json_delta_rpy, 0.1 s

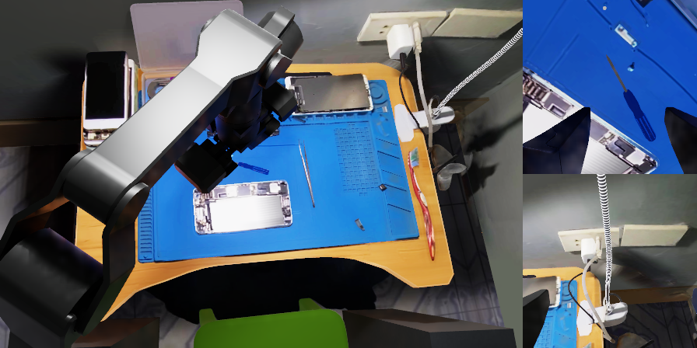R 353 -303 280, 77 2 -63, 2 -100 -1, 86. L 342 54 50, -12 -5 -99, 71 -71 -5, 46. Camera 157 80 614, 26 -10 -96, -3 -99 10

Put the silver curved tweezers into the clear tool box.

{"left": {"position": {"x": -0.3, "y": -8.0, "z": 0.9}, "rotation": {"roll": 0.2, "pitch": -1.1, "yaw": -2.8}}}
